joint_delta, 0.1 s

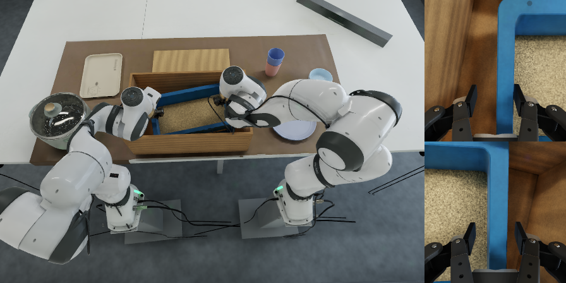R joints 10 -12 31 -146 -14 149 40, 394 -104 85, 32 -1 -95, 21 -97 8, 55. L joints -10 -47 -33 -171 -17 142 -33, 318 258 87, 32 7 -94, 21 -98 -1, 54. Camera -260 -14 1046, 42 -1 -91, -3 -100 -1

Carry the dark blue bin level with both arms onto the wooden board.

R498503501498497505502459 L506532493511490514505461
